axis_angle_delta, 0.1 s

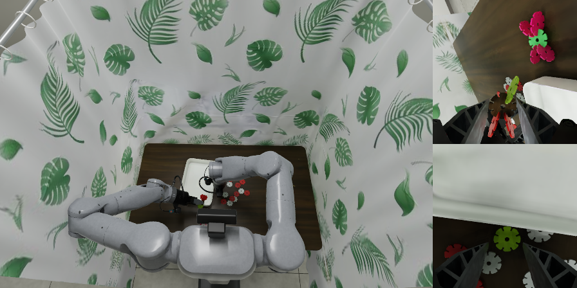R 373 5 24, 1 0 -100, 100 4 1, 37. L 274 93 116, 1 -81 -59, 33 56 -76, 31. Camera -122 -12 1320, 52 3 -85, 3 -100 -1

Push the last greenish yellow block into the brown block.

right position: 0.2 -0.1 -0.7; rotation: -0.12 -0.92 0.38 0.3; gripper: 3.7
left position: 0.0 0.0 0.0; gripper: 2.4
